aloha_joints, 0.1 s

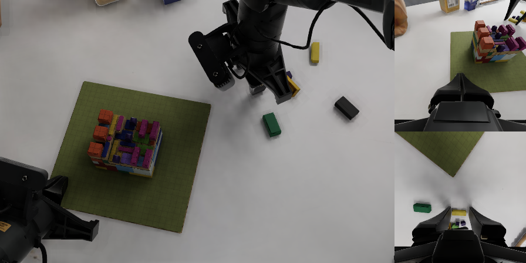R joints 35 122 -75 0 48 -81, 361 -166 12, 1 0 -100, 99 16 1, 39. L joints -32 103 -15 1 -43 2, 272 132 13, 62 -39 -68, -54 -84 0, 0. Camera 8 -3 688, 39 -9 -92, -27 -96 -2
[-0.559, 1.802, -0.266, 0.016, -0.744, 0.029, 0.00, 0.613, 2.128, -1.306, 0.005, 0.841, -1.417, 0.39]

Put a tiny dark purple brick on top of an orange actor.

[-0.559, 1.795, -0.267, 0.018, -0.705, 0.024, 0.00, 0.612, 2.100, -1.325, -0.001, 0.897, -1.354, 0.39]
